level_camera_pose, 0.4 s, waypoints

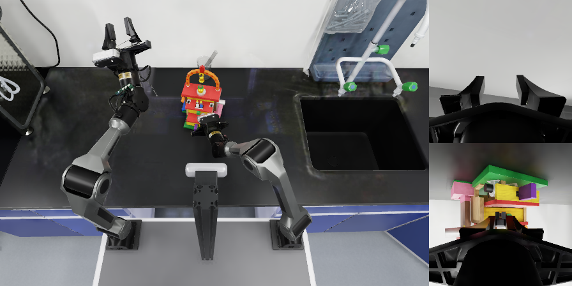R -25 957 669, -31 36 88, -94 0 -33, 16. L -260 483 657, -18 -57 80, -94 33 3, 48. Camera 1038, 2 87 50, 100 -2 0
R494739417469536588406500467016 L435621414482443580406533503048

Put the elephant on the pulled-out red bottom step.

R493739417469534589406501467000
